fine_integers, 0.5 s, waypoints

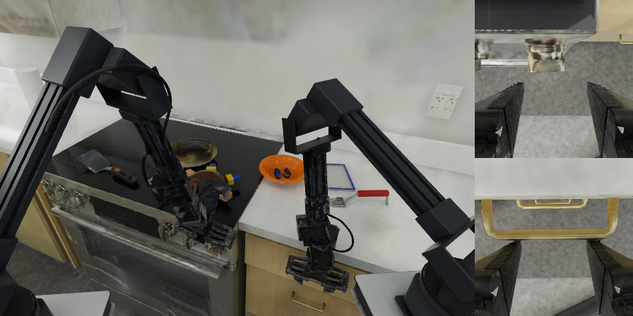R 248 -223 -107, 32 -18 -93, -45 -89 2, 54. L 318 42 -3, 38 -19 -91, -45 -89 0, 53. Camera -186 16 596, 84 -6 -54, -8 -100 0
24757,-22271,-10684,29061,-6928,5481,5437,31809,4249,-307,28906,-6943,6407,5290

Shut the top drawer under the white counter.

26769,-23245,-10500,29128,-7094,5573,5366,31780,4254,-280,28931,-6978,6393,5434
